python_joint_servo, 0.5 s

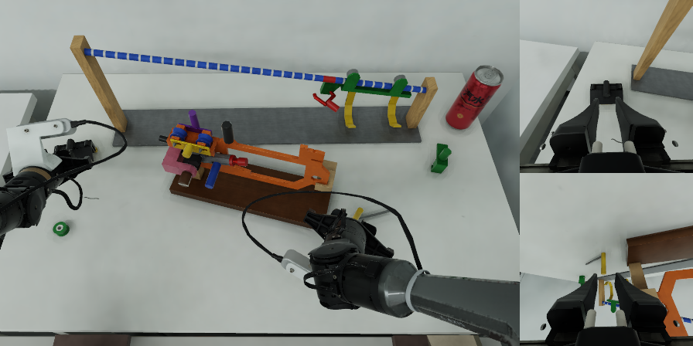R joints 58 93 -40 -55 52 -53, 258 -155 80, 62 -28 -74, 47 88 6, 26. L joints 13 95 -35 11 -17 -13, 388 389 83, 76 17 -62, 22 -98 0, 25. Camera -4 -7 705, 50 2 -87, 1 -100 -1
right.servo_j([1.017, 1.623, -0.704, -0.968, 0.915, -0.929])
right.gripper.move(0.026)
left.servo_j([0.232, 1.658, -0.618, 0.198, -0.291, -0.221])
left.gripper.move(0.025)

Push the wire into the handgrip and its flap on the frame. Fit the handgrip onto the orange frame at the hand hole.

right.servo_j([1.010, 1.631, -0.704, -0.975, 0.937, -0.930])
right.gripper.move(0.027)
left.gripper.move(0.026)
